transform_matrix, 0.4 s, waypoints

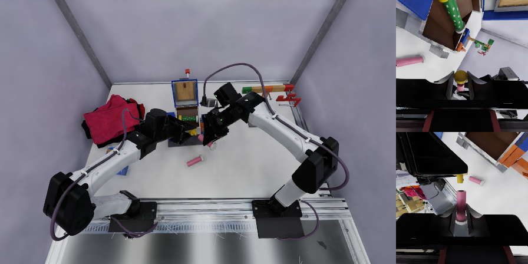R 227 -15 215, -1 64 -77, 52 -65 -55, 23. L 287 49 200, 57 -60 -56, 49 -29 82, 33. Camera -114 14 860, 51 1 -86, -1 -100 -2
right matrix: 0.856 0.517 -0.015 0.227 0.405 -0.653 0.640 -0.015 0.321 -0.554 -0.769 0.215; gripper: 0.023
left matrix: 0.654 0.492 0.574 0.287 0.745 -0.292 -0.599 0.049 -0.127 0.820 -0.558 0.200; gripper: 0.033

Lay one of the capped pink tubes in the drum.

right gripper: 0.000
left matrix: 0.674 0.491 0.551 0.281 0.727 -0.309 -0.614 0.039 -0.131 0.814 -0.565 0.200; gripper: 0.000
